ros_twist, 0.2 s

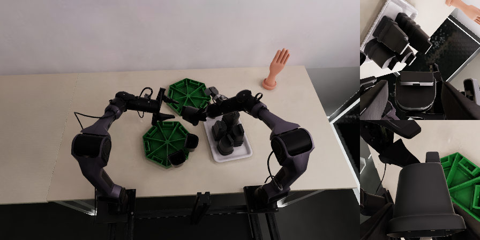R 299 -22 223, -1 85 -53, 61 -42 -68, 59. L 336 69 223, 10 -90 -43, 62 -28 73, 62. Camera -178 41 1010, 50 0 -86, -1 -100 -1

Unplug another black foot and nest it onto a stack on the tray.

right_twist: {linear: {x: 0.002, y: 0.001, z: 0.001}, angular: {x: 0.00, y: 0.00, z: 0.00}}
right_gripper: {position: 0.046}
left_twist: {linear: {x: 0.002, y: -0.002, z: -0.001}, angular: {x: 0.00, y: 0.00, z: 0.00}}
left_gripper: {position: 0.062}
